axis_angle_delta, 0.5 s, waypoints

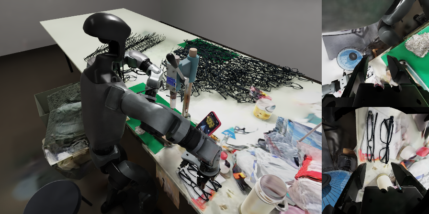R 143 -408 84, 15 -1 -99, 97 18 14, 58. L 96 -74 117, -60 -39 -70, 45 56 -70, 41. Camera -157 -570 665, 43 62 -65, 82 -57 0

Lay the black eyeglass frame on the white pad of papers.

right position: 0.2 0.0 0.1; rotation: -0.44 -0.31 0.84 0.4; gripper: 5.9
left position: 0.0 0.0 0.0; rotation: 0.66 0.70 0.26 0.1; gripper: 4.3
